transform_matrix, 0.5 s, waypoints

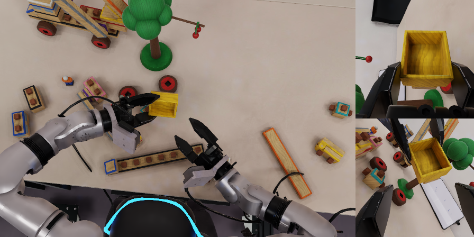R 266 -32 126, 67 74 5, 38 -41 83, 68. L 310 42 150, 43 -84 -32, -47 9 -88, 52. Camera 75 -31 917, 27 2 -96, 9 -100 0
right matrix: -0.634 0.378 0.675 0.266 0.541 -0.406 0.736 -0.032 0.552 0.832 0.053 0.126; gripper: 0.068
left matrix: -0.769 -0.472 0.431 0.310 -0.529 0.091 -0.844 0.042 0.359 -0.877 -0.320 0.150; gripper: 0.052

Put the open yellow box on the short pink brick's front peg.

right matrix: -0.634 0.381 0.673 0.264 0.540 -0.406 0.737 -0.032 0.554 0.831 0.051 0.125; gripper: 0.069
left matrix: -0.446 -0.449 0.774 0.327 -0.623 -0.466 -0.629 0.089 0.643 -0.763 -0.072 0.161; gripper: 0.012
